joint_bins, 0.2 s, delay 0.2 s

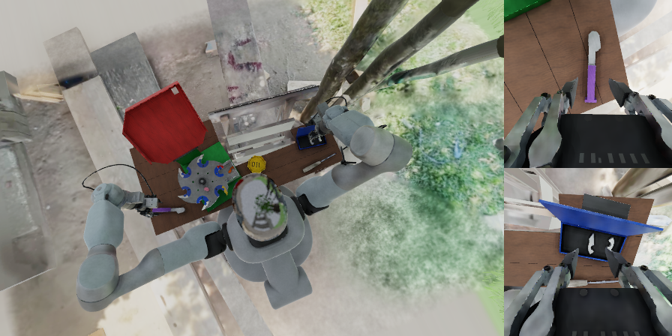R joints -68 -67 -5 123 130 -29 -17, 279 -426 501, 7 0 -100, 5 -100 0, 48. L joints 60 39 0 -106 -38 -28 68, 222 450 497, -25 -21 -94, -92 34 17, 56. Camera 51 23 1626, 17 -7 -98, -37 -93 0

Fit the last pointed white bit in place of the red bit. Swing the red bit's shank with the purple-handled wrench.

99 122 138 114 134 124 119 62 128 128 128 128 128 128 128 153
